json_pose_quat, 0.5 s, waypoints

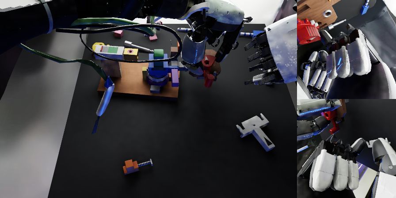R 422 -180 94, -16 3 -99, 12 -99 -5, 14, tips 40 92 66, 43 52 70, 23 74 4, 38 72 -9, 49 71 -26. L 477 -82 87, -52 -30 -80, 53 -85 -2, 38, tips 33 -104 75, 34 -40 77, 17 -76 7, 31 -76 -4, 42 -80 -24. Camera 138 46 463, 56 0 -83, -4 -100 -3
{"right": {"position": [0.422, -0.180, 0.094], "rotation": [0.019, -0.995, -0.063, 0.082], "gripper": 0.014, "thumb": [0.040, 0.092, 0.066], "index": [0.043, 0.052, 0.070], "middle": [0.023, 0.074, 0.004], "ring": [0.038, 0.072, -0.009], "little": [0.049, 0.071, -0.026]}, "left": {"position": [0.477, -0.082, 0.087], "rotation": [0.077, 0.910, 0.265, -0.311], "gripper": 0.038, "thumb": [0.033, -0.104, 0.075], "index": [0.034, -0.040, 0.077], "middle": [0.017, -0.076, 0.007], "ring": [0.031, -0.076, -0.004], "little": [0.042, -0.080, -0.024]}}

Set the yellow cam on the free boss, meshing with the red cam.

{"right": {"rotation": [0.019, -0.995, -0.062, 0.081], "gripper": 0.019, "thumb": [0.040, 0.091, 0.066]}, "left": {"position": [0.500, -0.071, 0.121], "rotation": [0.080, 0.909, 0.267, -0.309], "gripper": 0.044, "index": [0.034, -0.041, 0.077]}}
